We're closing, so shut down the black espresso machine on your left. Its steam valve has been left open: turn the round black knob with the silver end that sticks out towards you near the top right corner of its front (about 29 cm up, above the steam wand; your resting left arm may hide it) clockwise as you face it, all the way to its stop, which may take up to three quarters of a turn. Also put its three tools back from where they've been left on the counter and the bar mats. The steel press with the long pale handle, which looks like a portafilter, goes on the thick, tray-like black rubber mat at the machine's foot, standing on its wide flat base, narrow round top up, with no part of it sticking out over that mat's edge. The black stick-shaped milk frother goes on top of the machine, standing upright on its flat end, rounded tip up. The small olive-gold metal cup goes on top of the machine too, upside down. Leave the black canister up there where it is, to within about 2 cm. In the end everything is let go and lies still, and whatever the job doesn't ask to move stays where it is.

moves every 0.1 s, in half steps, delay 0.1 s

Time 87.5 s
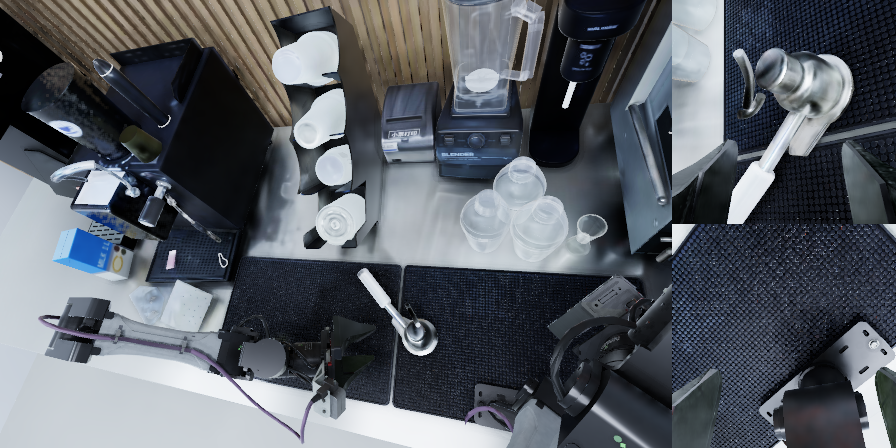C560 R549647263541583537557508418087 L465675270594533509489556418063

L522498523434386467505
L522498530441386459500
L518506531452394454500
L513506530461400450500
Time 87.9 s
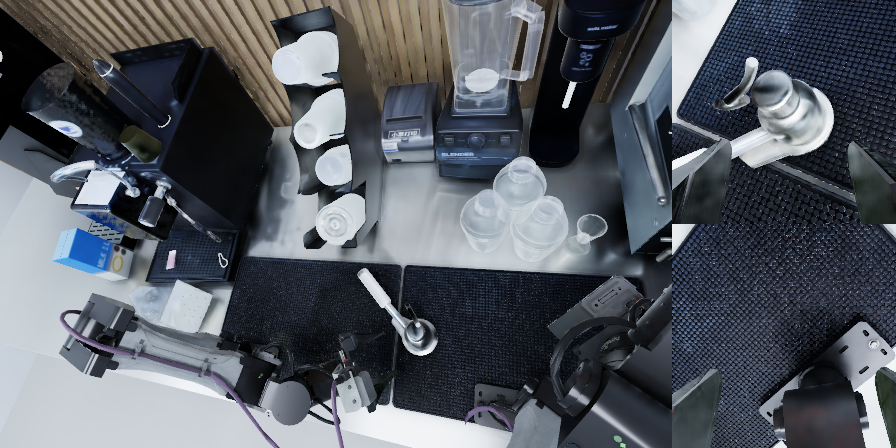C560 R549647263541583537557508418087 L473673268586527542536524410067

L501506529473418455500
L492504527483432463500
L483504525492452477500
L480508521500468490500
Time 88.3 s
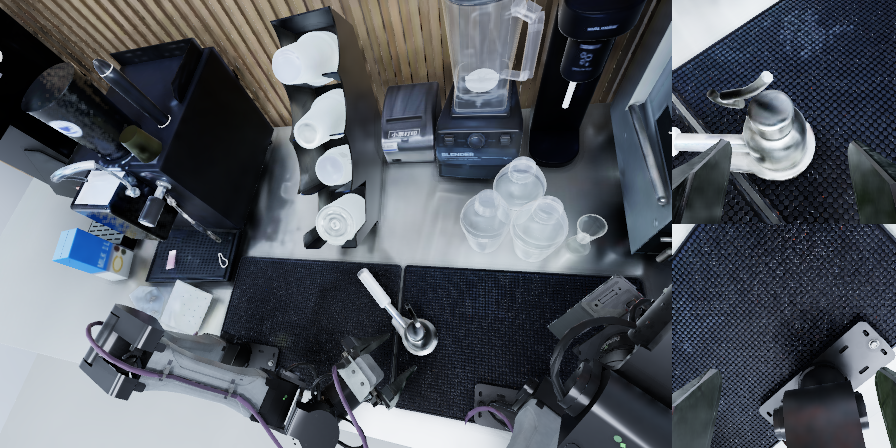C560 R549647263541583537557508418087 L477672270575519563565499424067

L476516518506478499500
L475520514510484506500
L476522512510486508500
L476524512511488510500
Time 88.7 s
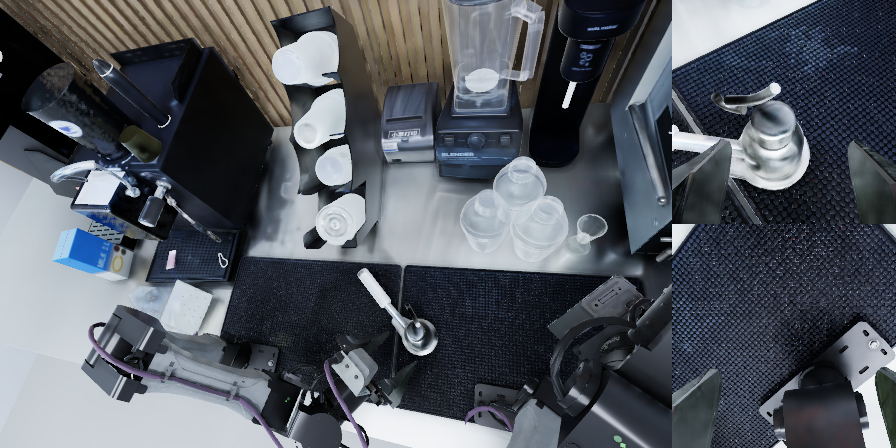C560 R549647263541583537557508418087 L477671270573517567568494427067

L478522512511490510500
L482518513509492510500
L486514510508494508500
L489510507506496507500
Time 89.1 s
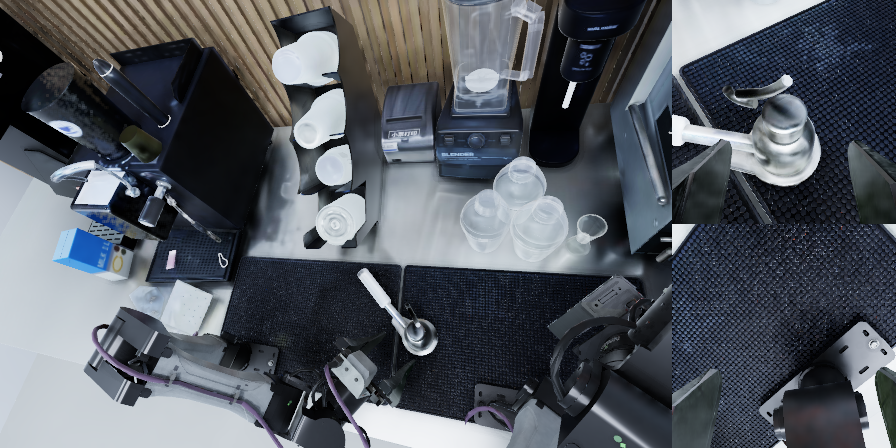C560 R549647263541583537557508418087 L475673271569516570571498430067

L493508504
L496504501
hold
hold
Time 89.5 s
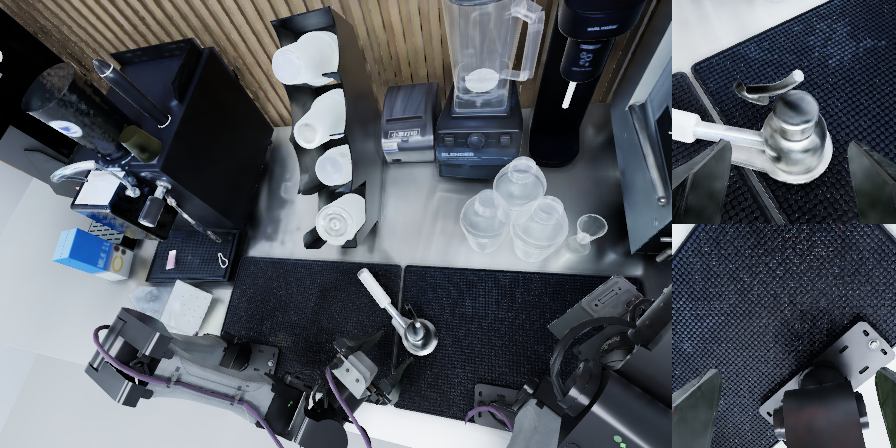C560 R549647263541583537557508418087 L474674272568516571572501431067

hold
hold
L518520508500498500500
L532536515
L537536518498496499500
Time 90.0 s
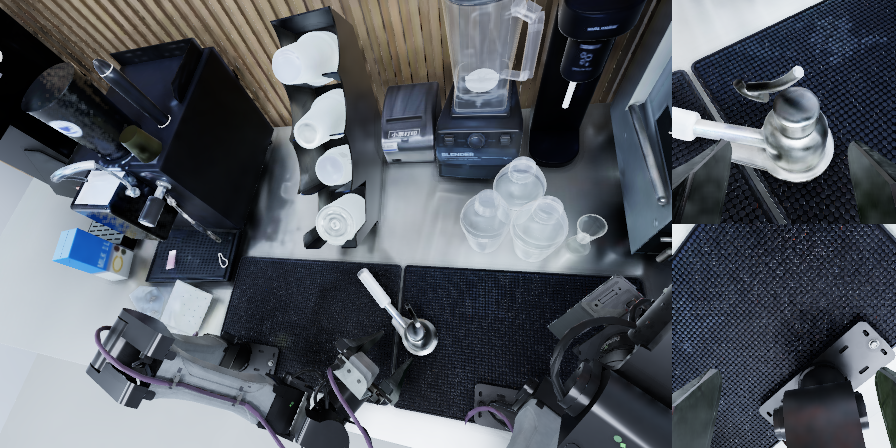C560 R549647263541583537557508418087 L474678272568517572572504431067

L542520521496498493500
L546502520493500487500
L547498515493502487500
L542496512493502487500
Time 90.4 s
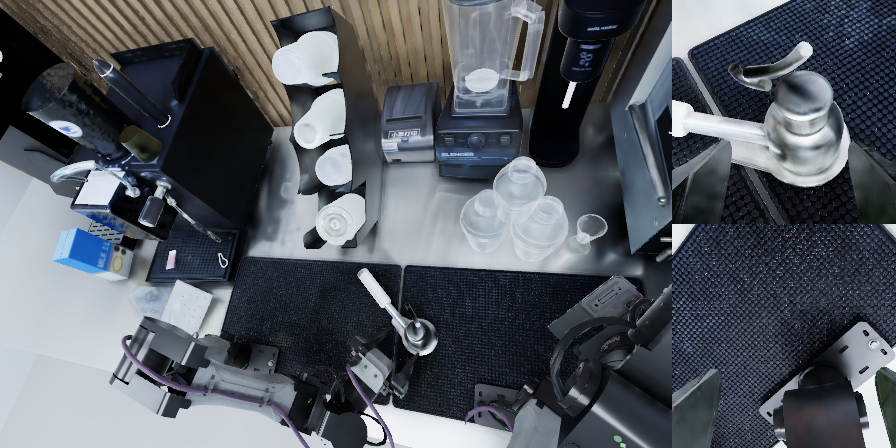C560 R549647263541583537557508418087 L477684276565518574574506433067

L539494509495504489500
L537492507495504489500
L537494507495504489500
L535494510495504489500
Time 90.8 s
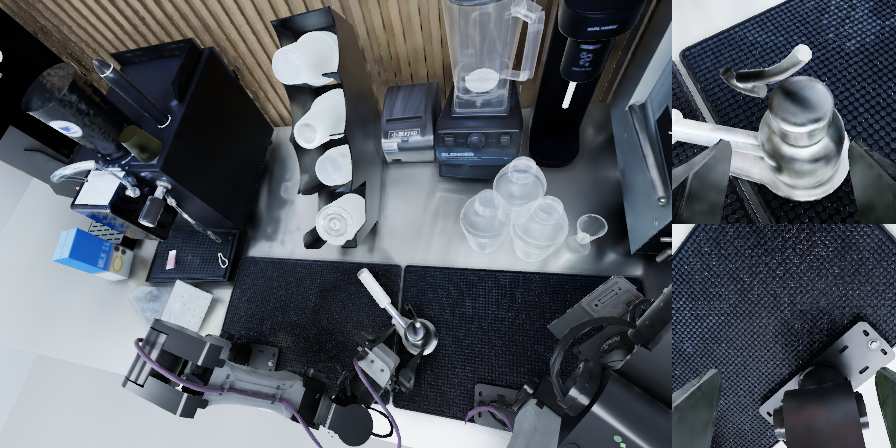C560 R549647263541583537557508418087 L479687277565518573574505433067

L535494510496504491500
L535492510496504491500
L532488506496504491500
L528486505496502491500
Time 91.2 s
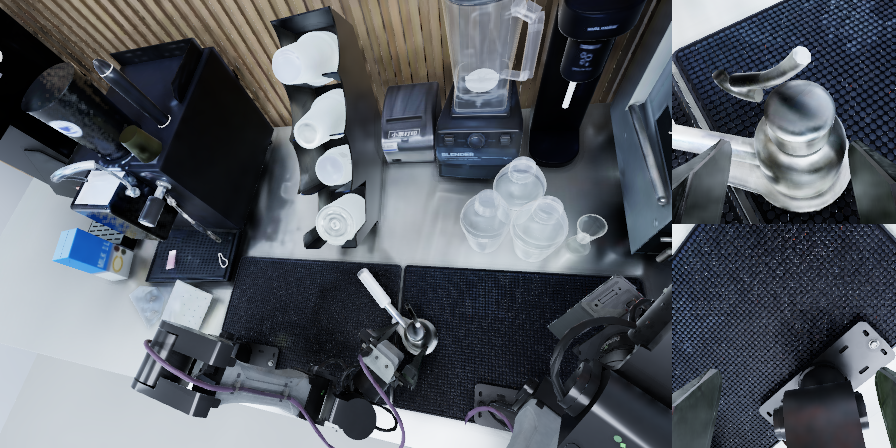C560 R549647263541583537557508418087 L480688278566518573574504433067

L525484502496502491500
L525484502496502491500
L523484503496502493500
L523486503496502493460
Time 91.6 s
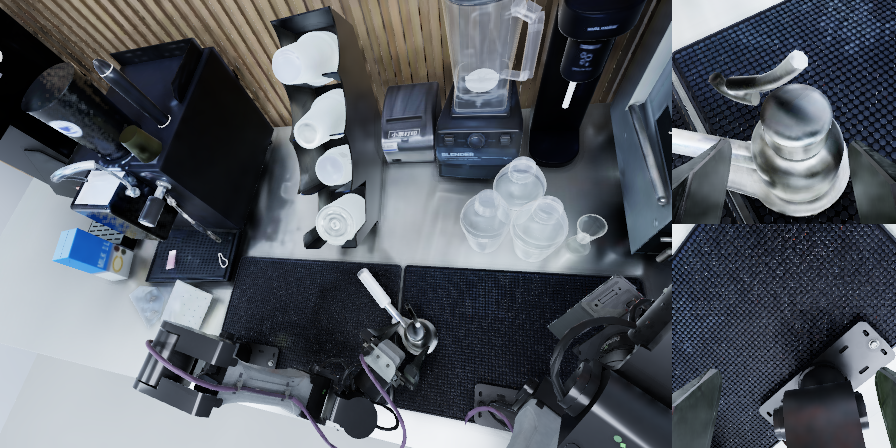C560 R549647263541583537557508418087 L481688278566518573574504433067

L519488504496502493460
L511492502499502496467
L507492502499500496467
L507492502499500496467
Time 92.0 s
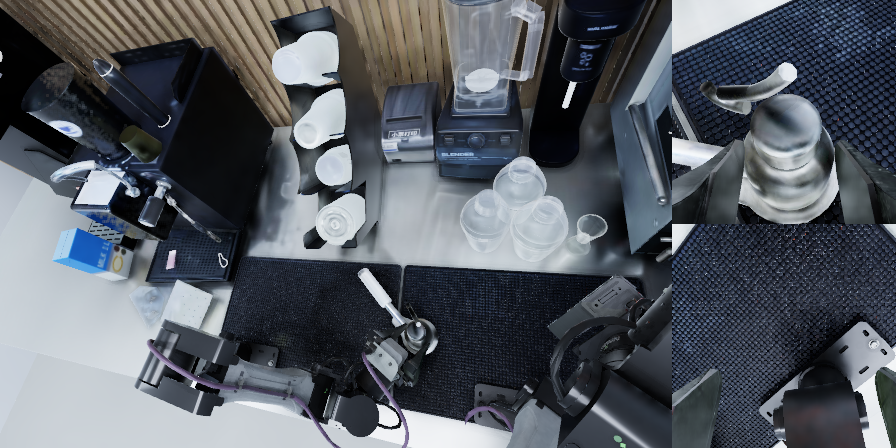C560 R549647263541583537557508418087 L483687278567518572573502432052

L507494502
L504494501
L504494501
L502494500
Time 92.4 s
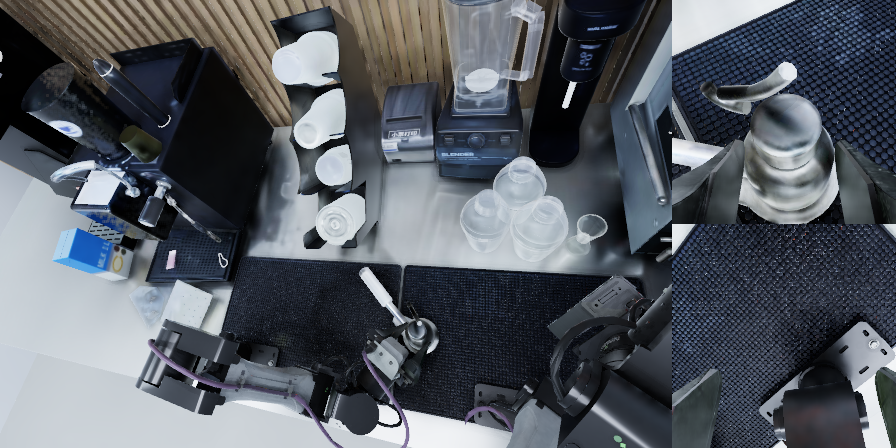C560 R549647263541583537557508418087 L483687279567517572573502432052

L502494500
L502494500
L502494500
L502494500
L502494500
L501496498
L501496498
L501496498
L500496498
L500496498
L500496498
L500496500500500498514
L500496498500500498506
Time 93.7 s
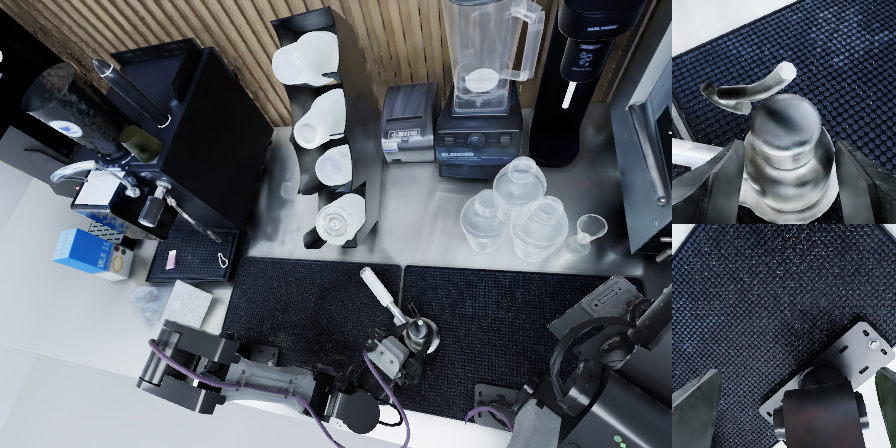C560 R549647263541583537557508418087 L484687279567517572573501432052

L500496498500500498505
L490510502501500506500
L486516503502500510500
L486516503502500510500
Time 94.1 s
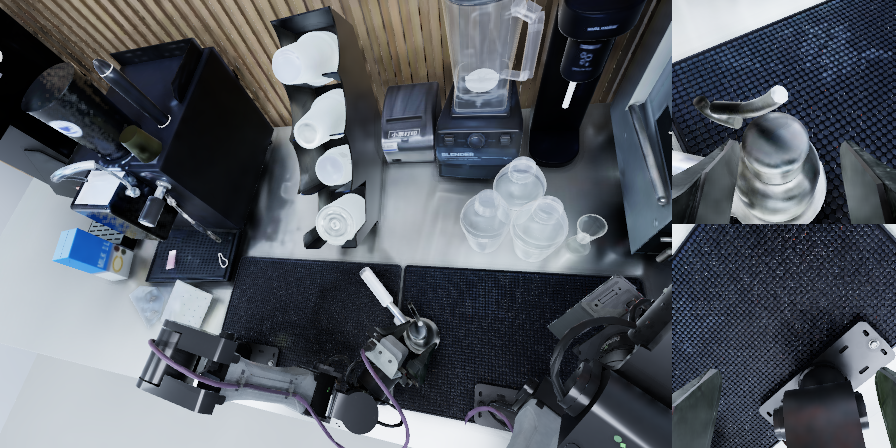C560 R549647263541583537557508418087 L485685278567515572573497432058

L486516503502500510500
L489506505502500510500
L491496506502500508500
L496492507
L502490508
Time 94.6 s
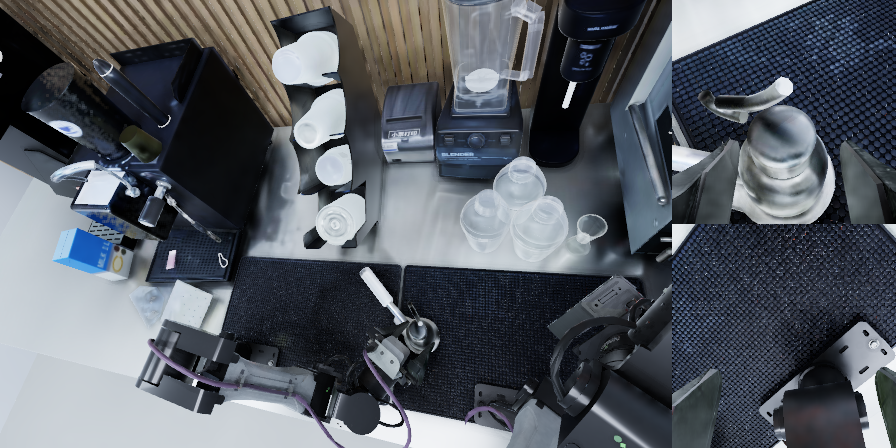C560 R549647263541583537557508418087 L484685279567517572573500432058

L502494508
L502496508
L503496505500502500460
L503496505500502500460
